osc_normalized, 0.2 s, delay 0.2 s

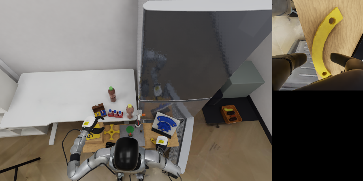R 165 -261 -53, 9 -9 -99, 99 -13 10, 47, tips -19 93 191, -20 153 199, -18 100 111, -38 101 108, -57 105 101. L 261 217 145, 28 -70 -66, 96 13 27, 55, tips 10 87 195, 11 157 199, 12 102 112, 31 108 109, 50 113 101. Camera -126 -32 1278, 53 0 -85, 4 -100 2

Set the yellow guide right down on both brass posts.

[0.001, 0.001, -0.037, 0.000, 0.000, 0.000, -0.04, 0.000, 0.000, 0.000, 0.000, 0.000, 0.000, 0.000, 0.000, 0.000, 0.000, 0.000, 0.000, 0.000, 0.000, 0.000, 0.000, 0.000, 0.000, 0.000, 0.000, 0.000, -0.16, 0.000, 0.000, 0.000, 0.000, 0.000, 0.000, 0.000, 0.000, 0.000, 0.000, 0.000, 0.000, 0.000, 0.000, 0.000]
